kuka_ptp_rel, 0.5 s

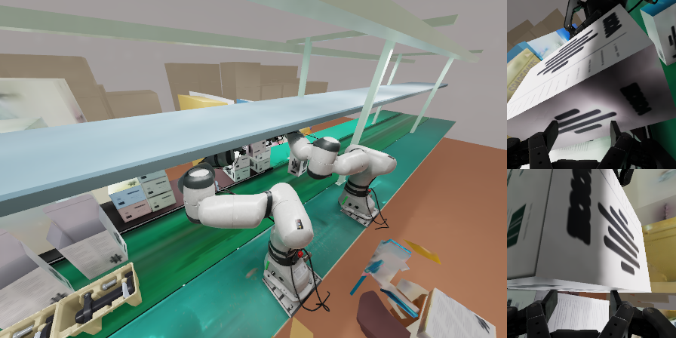R joints -94 -82 85 -121 139 102 -156, 706 -98 293, 65 55 -52, 57 9 82, 70. L joints -122 -84 96 -112 67 159 60, 691 60 286, 41 -79 -45, -83 -12 -55, 70. Camera -245 678 790, 67 -52 -53, -61 -79 1

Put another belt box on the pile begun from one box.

R: PTP_REL {A1 -6.17, A2 -1.47, A3 -0.44, A4 -1.00, A5 1.31, A6 -4.30, A7 -0.76}
R: GRIP(70.2)
L: PTP_REL {A1 -11.72, A2 -1.06, A3 0.48, A4 10.17, A5 -5.83, A6 -0.36, A7 5.94}
L: GRIP(70.2)
